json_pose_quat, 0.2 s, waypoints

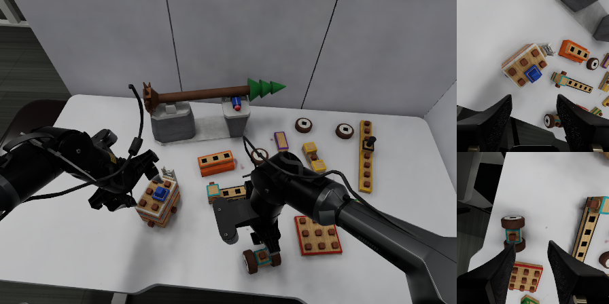R 226 -40 121, -2 9 -100, 93 37 2, 44. L 266 192 175, 23 -25 -94, 62 -70 34, 64. Camera 13 -10 697, 57 6 -82, 11 -99 0
{"right": {"position": [0.226, -0.040, 0.121], "rotation": [0.032, -0.559, -0.828, -0.031], "gripper": 0.044}, "left": {"position": [0.266, 0.192, 0.175], "rotation": [0.161, 0.920, 0.351, 0.064], "gripper": 0.064}}

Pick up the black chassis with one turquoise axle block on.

{"right": {"position": [0.251, -0.022, 0.131], "rotation": [0.085, -0.554, -0.826, -0.057], "gripper": 0.045}, "left": {"position": [0.276, 0.222, 0.178], "rotation": [0.140, 0.926, 0.334, 0.110]}}
